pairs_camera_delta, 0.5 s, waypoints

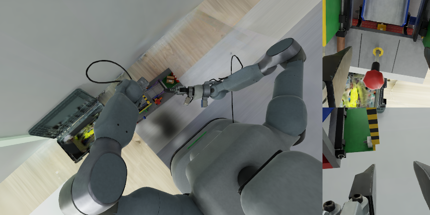R 25 -97 966, -100 -3 -1, 1 -6 -100, 34. L -148 -35 917, -11 7 99, 72 69 3, 59. Camera 1283, 0 -6 -100

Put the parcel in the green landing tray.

R: grip=+1 | L: position x=-1 y=+5 z=-8 rotation rx=-0.2 ry=+0.0 rz=+0.0 grip=-1
